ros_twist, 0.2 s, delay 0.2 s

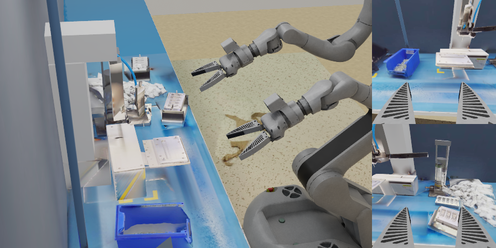R 518 -231 193, 90 0 -44, 1 -100 3, 119. L 511 243 186, 89 2 -45, 1 -100 -1, 119. Base. Camera 999 1609 1143, -20 -83 -52, -97 23 0

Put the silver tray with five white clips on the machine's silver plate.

right_twist: {linear: {x: 0.000, y: 0.000, z: 0.000}, angular: {x: 0.00, y: 0.00, z: 0.00}}
right_gripper: {position: 0.119}
left_twist: {linear: {x: 0.000, y: 0.000, z: 0.000}, angular: {x: 0.00, y: 0.00, z: 0.00}}
left_gripper: {position: 0.119}
cmd_vel: {linear: {x: 0.048, y: -0.007}, angular: {z: 0.07}}
